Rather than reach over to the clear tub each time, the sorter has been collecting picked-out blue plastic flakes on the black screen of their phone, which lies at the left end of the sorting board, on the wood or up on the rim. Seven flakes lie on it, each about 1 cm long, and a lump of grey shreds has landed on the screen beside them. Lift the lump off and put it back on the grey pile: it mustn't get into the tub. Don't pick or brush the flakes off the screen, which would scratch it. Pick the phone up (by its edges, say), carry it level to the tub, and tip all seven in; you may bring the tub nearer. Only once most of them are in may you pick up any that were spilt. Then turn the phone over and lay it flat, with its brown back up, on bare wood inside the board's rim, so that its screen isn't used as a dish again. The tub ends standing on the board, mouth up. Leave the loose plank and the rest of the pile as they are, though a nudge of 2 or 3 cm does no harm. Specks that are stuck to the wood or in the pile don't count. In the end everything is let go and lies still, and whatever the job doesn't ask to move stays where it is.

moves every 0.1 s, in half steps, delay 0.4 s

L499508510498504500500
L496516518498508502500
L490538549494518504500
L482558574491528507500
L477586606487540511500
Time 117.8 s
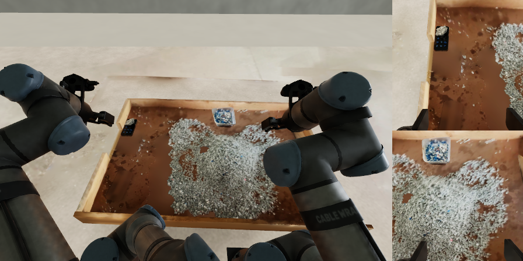C548 R569627362503588548600498499088 L411628366500588548600500499088

L471606631485548513500
L468620649483556515500
L465628659481558516500
L466632665481562516500
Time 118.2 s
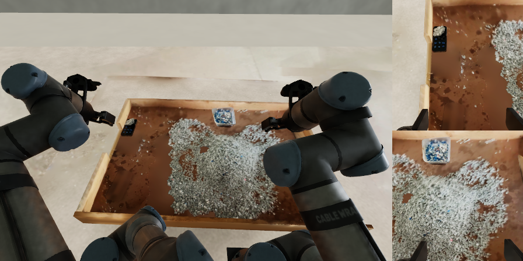C548 R569627362503588548600498499088 L410632371502589546600501493088

L464636670479562516500
L464636670479562516500
L464638670479562518500
L464638670481564518500
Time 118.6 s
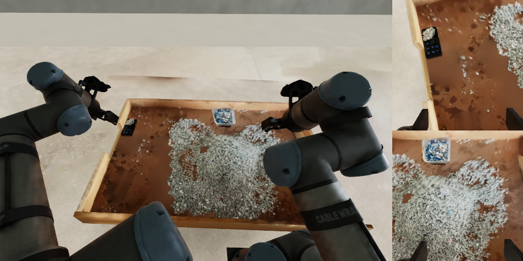C548 R569627362503588548600498499088 L405647390507592538595506468088

L462638670481564518500
L462638670481564516500
L462638670479564516500
L462638670479562516500
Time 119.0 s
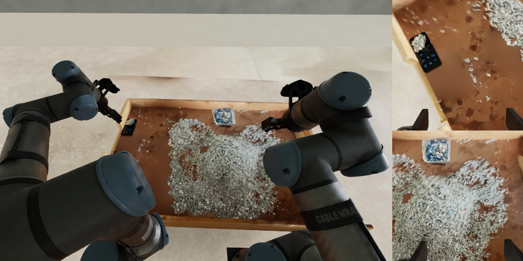C548 R569627362503588548600498499088 L401661408509595529584508447088

L464638670479562516500
L464638670479562516500
L464638668479564516500
L465630655481560516500
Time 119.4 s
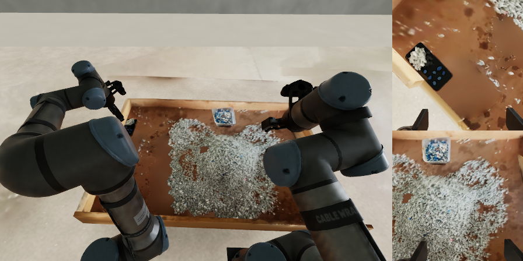C548 R569627362503588548600498499088 L396678428508598519567508426088

L468620643483554513500
L475596614487544511500
L481576588489534509500
L489550557493522507500
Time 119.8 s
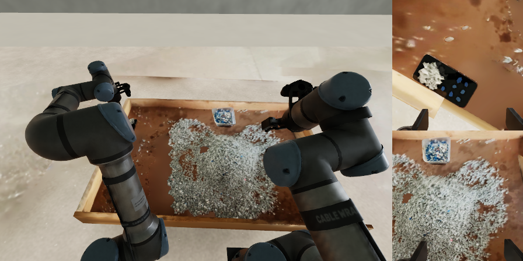C548 R569627362503588548600498499088 L391694449505600508545505411088

L493530533494512504500
L498518518498506502500
L499510508
L500506504
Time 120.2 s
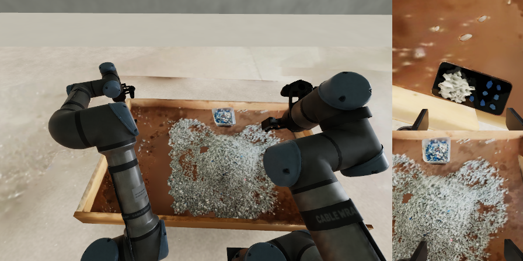C548 R569627362503588548600498499088 L388706463501600502526501404088

L500504502
hold
hold
hold
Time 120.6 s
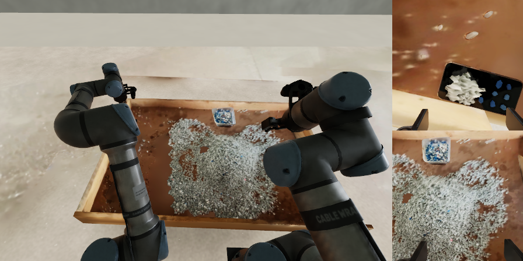C548 R569627362503588548600498499088 L387708466500600500523500403088

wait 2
L502510500500502500500
L502520500498506500500
L502548502498512500500
L504576502498518500500
L502590500500518500500
L502598500500516500500
L502588498500510500500
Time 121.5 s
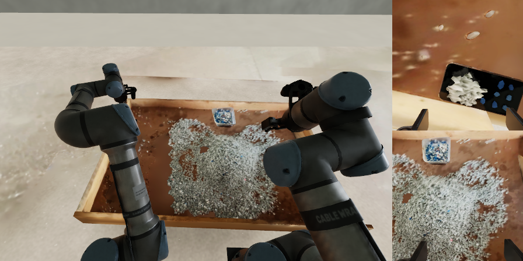C548 R569627362503588548600498499088 L387710467500600500522500402088

L502576498500506500500
L502562498
L500550498
L500536498
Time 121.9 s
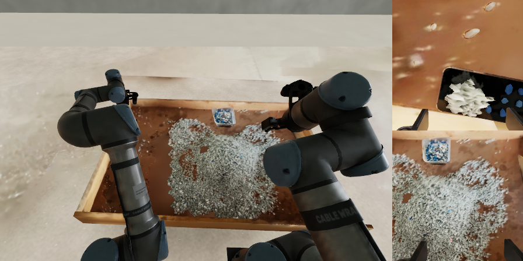C548 R569627362503588548600498499088 L388719467500600500515500401088

L500522498
L500514498
L500508498
L500504498
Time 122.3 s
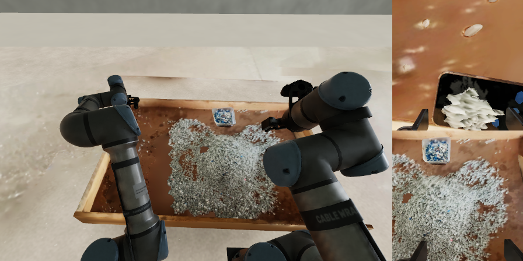C548 R569627362503588548600498499088 L388727467500600500513500401088

hold
hold
hold
hold
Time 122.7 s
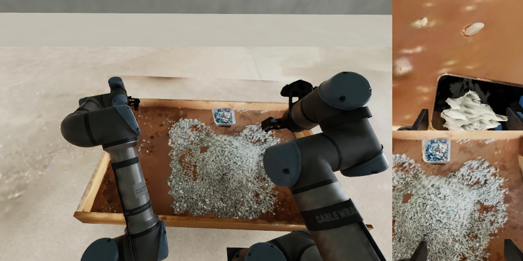C548 R569627362503588548600498499088 L388729467500600500513500401088

L500500500500500498460
L500500500500500500460
L500498500500500500460
hold
L500496500500500500460
L500496500500500500460
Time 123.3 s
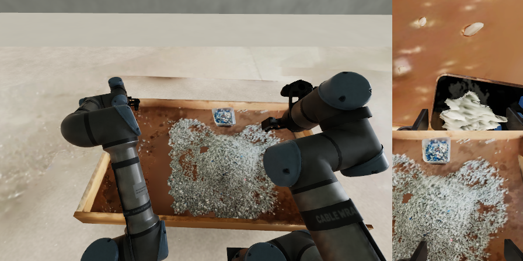C548 R569627362503588548600498499088 L388729467500600500513500401088

L500496500500500500460
L500498500500500500460
L500498500500500500460
L500484500
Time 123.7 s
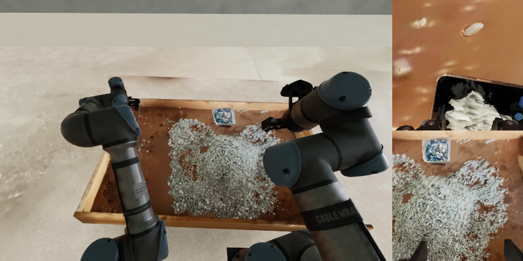C548 R569627362503588548600498499088 L388729467500600500513500401051

L500472500
L504442500
L506412500
L518370495
L527338490
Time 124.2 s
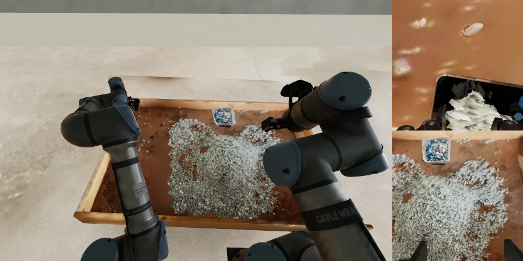C548 R569627362503588548600498499088 L388729467500600500513500401051

L568334472
L601340455
L639372438500498500490
L668404424
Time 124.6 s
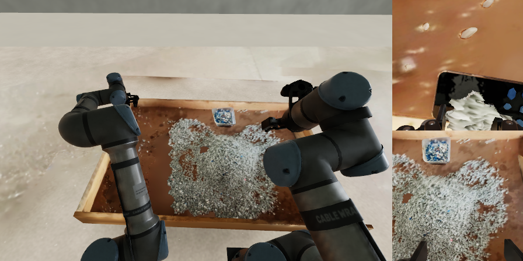C548 R569627362503588548600498499088 L389718466500600500513500401051

L686438414
L697462409500496500490
L701478407
L705488407
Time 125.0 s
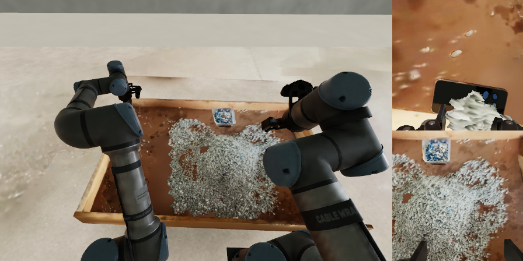C548 R569627362503588548600498499088 L399702462500600500513500401051

L705492407502496500490
L705494405
L705496405502496500490
L705496405
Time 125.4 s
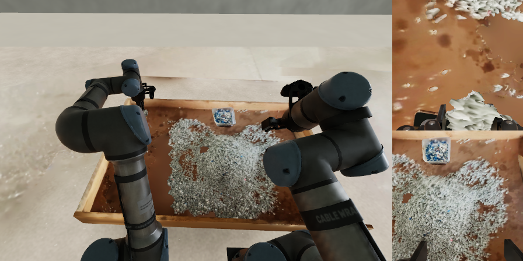C548 R569627362503588548600498499088 L425696450500600499515499401051

L707496404502496500490
L707496404
L707496404502496500490
L707496404
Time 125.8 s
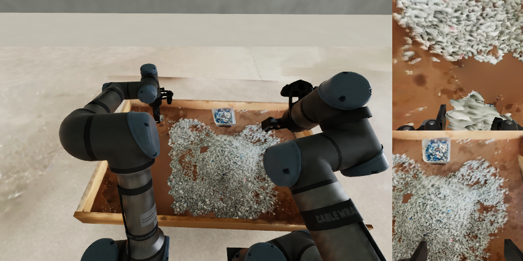C548 R569627362503588548600498499088 L449696439500600499516499401051

L705496405500496500490
L705496405
L705496405500496500490
L705496403
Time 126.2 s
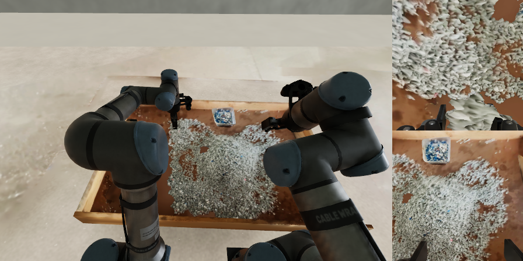C548 R569627362503588548600498499088 L471696429500600500517500402051

L707498402500496500490
L707498402502496500490
L707508402500494500490
L705514403
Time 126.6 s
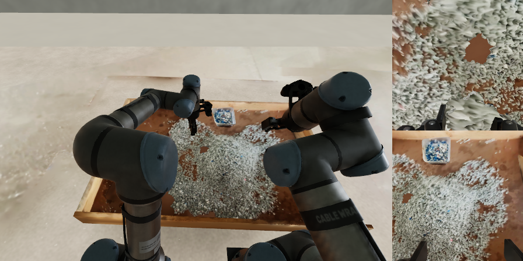C548 R569627362503588548600498499088 L495696418500600499519499402051

L676544417
L645570432
L598582454
L562584473
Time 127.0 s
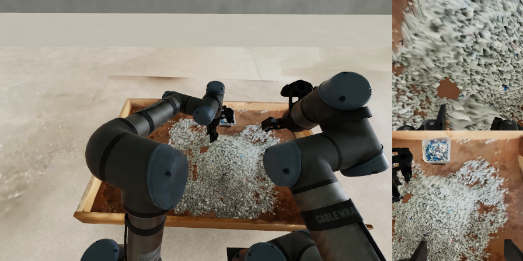C548 R569627362503588548600498499088 L523696405500600500521500402051

L535574485
L517564491
L510544495
L506528498
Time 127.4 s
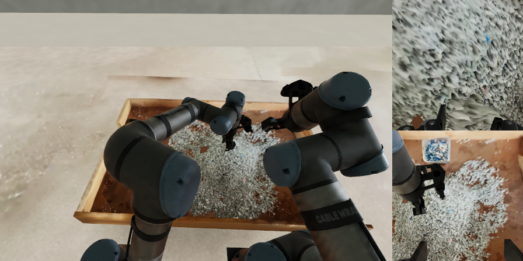C548 R569627362503588548600498499088 L539704397500600499522499402051

L504516498
L504508498
L502504498
L502502498
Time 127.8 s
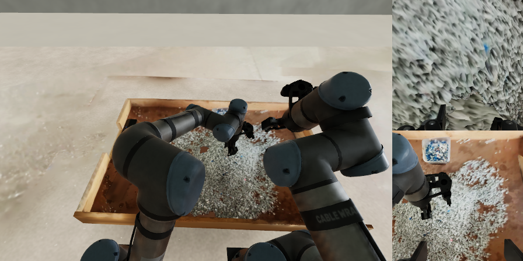C548 R569627362503588548600498499088 L541710396500600499522499402050

hold
hold
hold
hold
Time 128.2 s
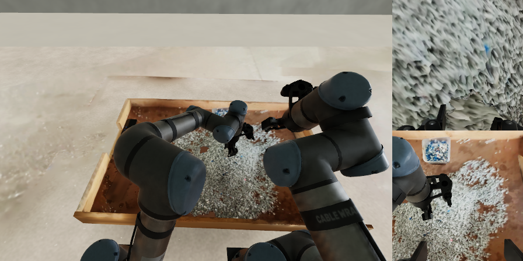C548 R569627362503588548600498499088 L541712396500600499522499402050

L500498500500500500538
L500498500500500500538
L500498500500500500538
L500498500500500500538
L500486500500500500536
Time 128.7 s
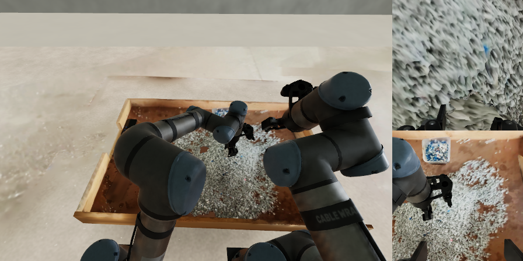C548 R569627362503588548600498499088 L541712396500600500522500402050

L500472500500500500519
L500436502
L500400502
L469376513504492498500
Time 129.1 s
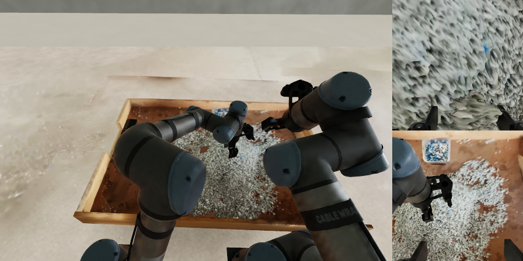C548 R569627362503588548600498499088 L541712396500600499522499402077

L438362523508486495500
L389390541511474491500
L352422554515466489500
L322456561517460487500
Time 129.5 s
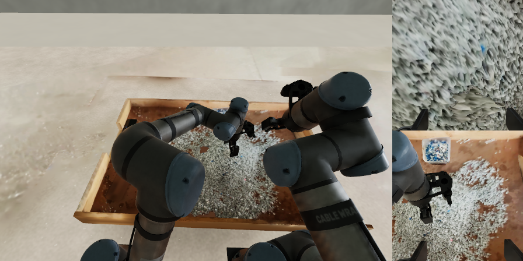C548 R569627362503588548600498499088 L541704396500600499522499402088

L307478568519456484500
L299490569519454484500
L295494571519452484500
L293496571519452484500
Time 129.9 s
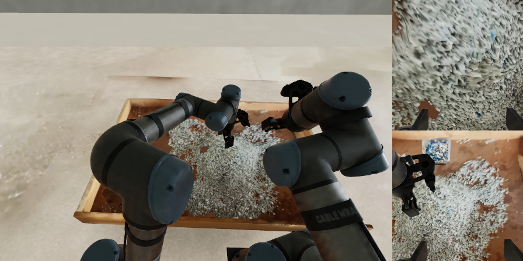C548 R569627362503588548600498499088 L530692400503600503531502405088

L291498572519452484500
L289498572521452484500
L289498572521452484500
L289500572521452484500
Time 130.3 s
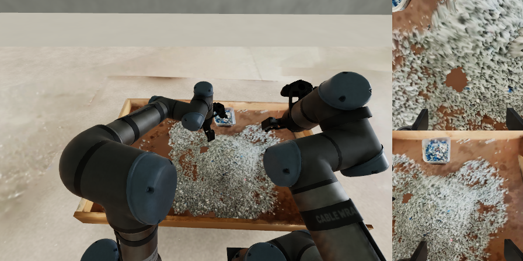C548 R569627362503588548600498499088 L504690410508599513551507414088

L289500572519452484500
L291506572519452484500
L291510570519452484500
L291520570521452484500
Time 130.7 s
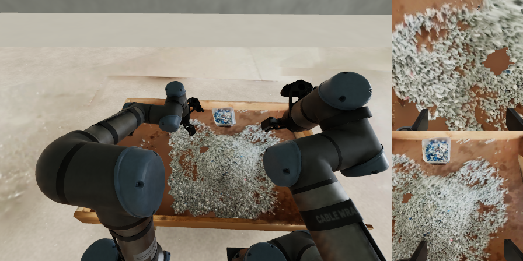C548 R569627362503588548600498499088 L482690417511597521565509425088

L291526570521452484500
L291538570519452484500
L293546569519452484500
L295554567519452484500
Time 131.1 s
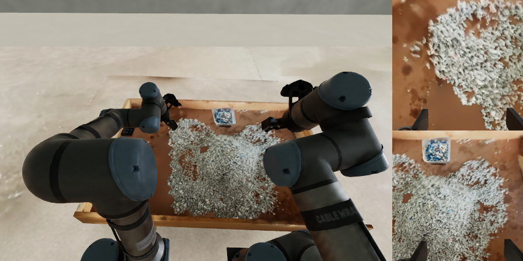C548 R569627362503588548600498499088 L454691427512594533581510442088

L297562567519452484500
L299572567519452484500
L301578565519452484500
L316578559519456484500
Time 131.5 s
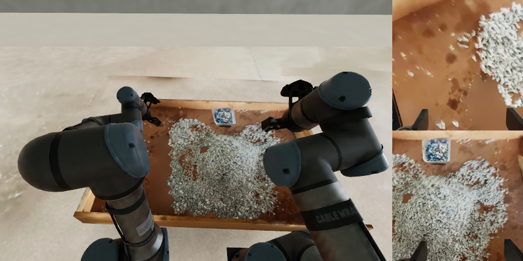C548 R569627362503588548600498499088 L429695436510590542591508460088

L330572556517458487500
L367560543513468489500
L397546535511474493500
L434530522508484495500
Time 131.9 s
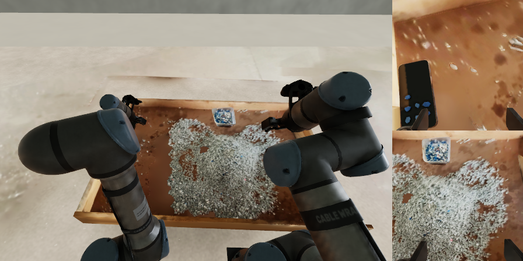C548 R569627362503588548600498499088 L409703443508586550597505477088

L459518513504490498500
L477510508
L486506503
L492502503
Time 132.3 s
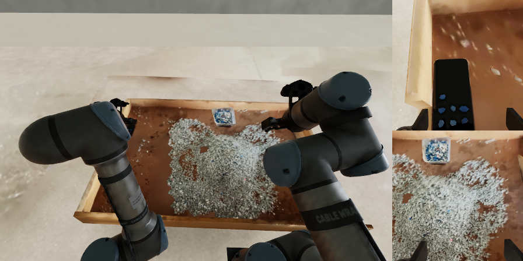C548 R569627362503588548600498499088 L392710449504583556600501492088

L494502500
L496500500
hold
hold
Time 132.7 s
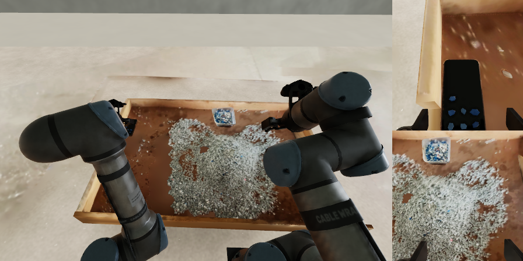C548 R569627362503588548600498499088 L388712450503582557600500495088

hold
hold
hold
L502510500
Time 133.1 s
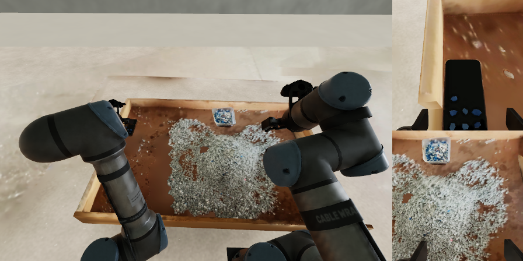C548 R569627362503588548600498499088 L388712450503582557600500495088

L502518500
L504544500
L506568500
L506582500
L506586500
L506578500
L506570500
L506558500
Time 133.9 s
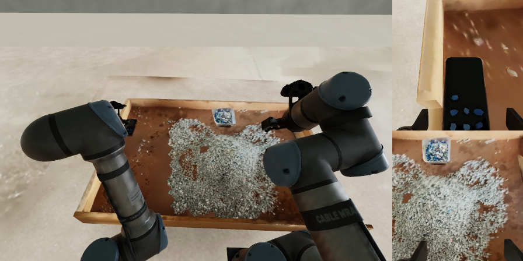C548 R569627362503588548600498499088 L387716450502582557600500495088

L504548498
L504534498
L504522498
L504514498
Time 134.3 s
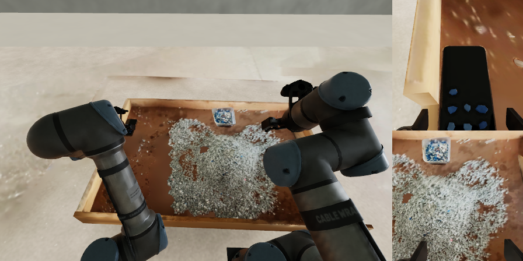C548 R569627362503588548600498499088 L388726450502582557600500495088

L504508500
L504504500
hold
hold
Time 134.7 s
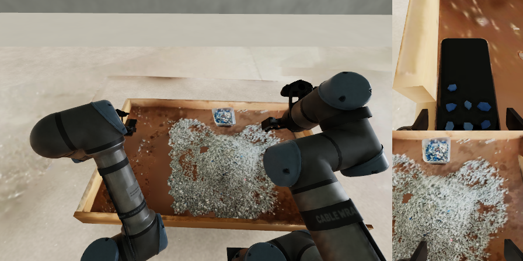C548 R569627362503588548600498499088 L388730450502582557600500495088

hold
hold
hold
hold
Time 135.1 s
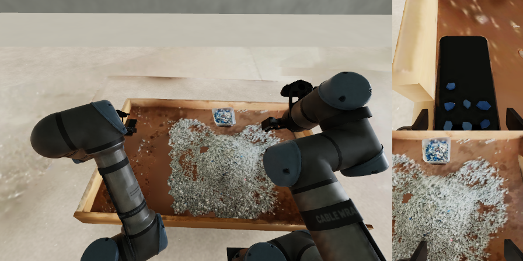C548 R569627362503588548600498499088 L388731450503582557600500495088

L498498500500500500460
L498498500500500500460
L498496500502500500460
L498496500
L498498500502500500460
L498498500502500500460
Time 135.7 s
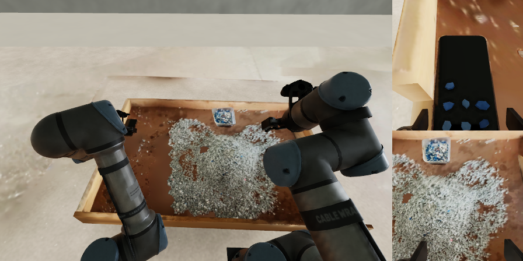C548 R569627362503588548600498499088 L389731450503582557600500495088

L498498500500500500460
L500500500500500500460
hold
hold
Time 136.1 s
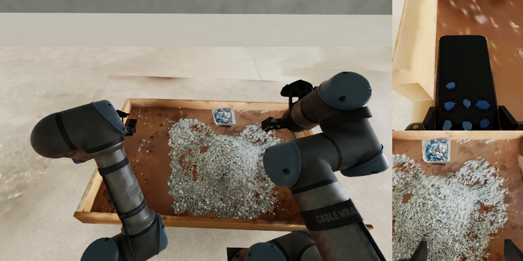C548 R569627362503588548600498499088 L388731450503582557600500495073

hold
L504492500
L510482499
L520456496
L532432495
L548398496500502500490
L562370499500504500490
L598366500500508500490
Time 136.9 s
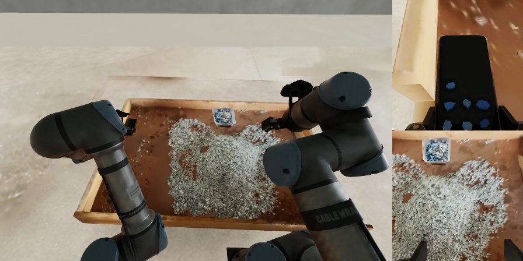C548 R569627362503588548600498499088 L389729450503582557600500495073

L632368499500512500490
L668394498500514500490
L692420498500518500490
L710448496500518500490
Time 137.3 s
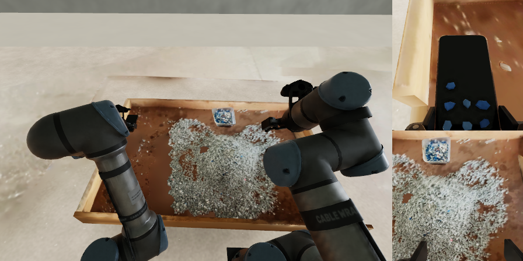C548 R569627362503588548600498499088 L395717450503582557600500494074

L720470494500520500490
L724484493500520500490
L728492493500520500490
L728496493500520500490
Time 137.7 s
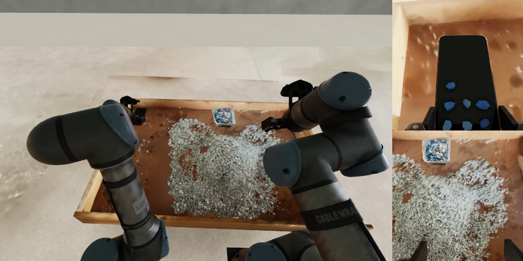C548 R569627362503588548600498499088 L412705450507582557599500489074

L728498495500520500490
L729500497500522500490
L728504495500522500490
L728508495500522500490
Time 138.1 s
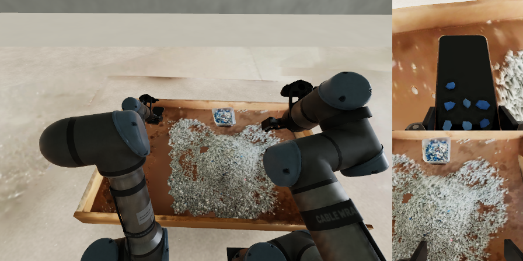C548 R569627362503588548600498499088 L438702449511582556598500481074

L728512495498520500490
L728520495498520500490
L728526495498520500490
L722536493500520500490
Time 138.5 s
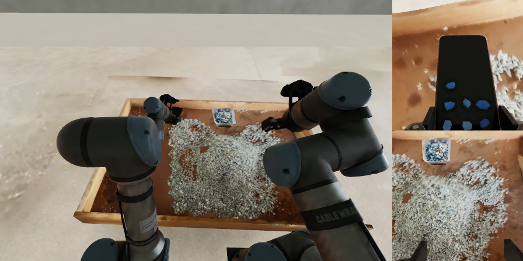C548 R569627362503588548600498499088 L469702449517582555596500471074

L718544494500520500490
L694548494500518500490
L672548496500516500490
L632542495500514500490
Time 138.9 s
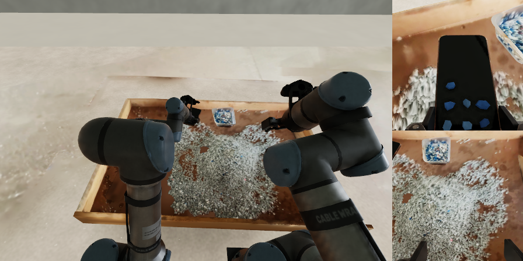C548 R569627362503588548600498499088 L496704449522582553593500463074

L600534498500510500490
L564524499500506500490
L538516499
L520510500
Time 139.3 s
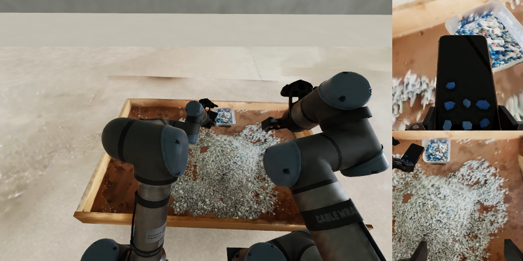C548 R569627362503588548600498499088 L517708448525582552590500457074

L510506499
L506504500
L504504500
L502504500
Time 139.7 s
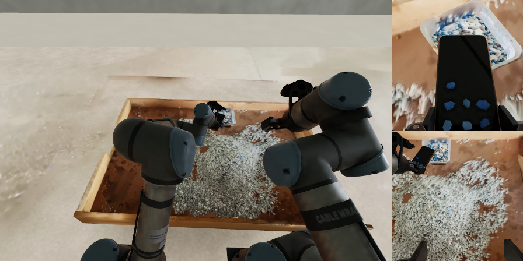C548 R569627362503588548600498499088 L526711448527582551589500454074

hold
hold
hold
hold
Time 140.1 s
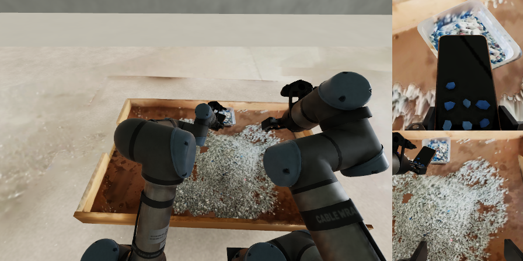C548 R569627362503588548600498499088 L527712448527582551589500454074

hold
L502496502496502502490
L502494502490502505490
L506490501481502510490
L510486503471504514490
L510482503467504517490
L510478505463502517490
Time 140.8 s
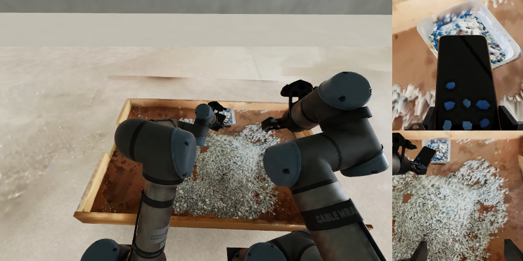C548 R569627362503588548600498499088 L527712448527582550589500454074

L506482503467502517490
L504484502471502514490
L504486502475500512490
L502488502479500512490
